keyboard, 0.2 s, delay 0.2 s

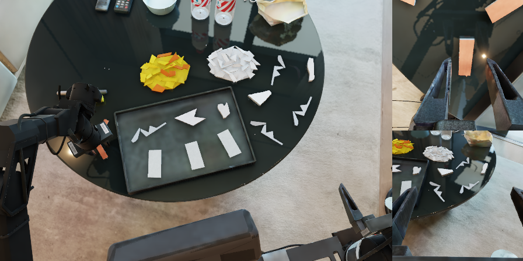R 322 560 109, -26 21 94, 95 -9 29, 100. L -261 796 245, 1 100 1, 83 -1 56, 36. Camera 819, 0 94 35, 100 0 0

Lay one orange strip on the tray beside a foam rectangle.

L> f6 x1
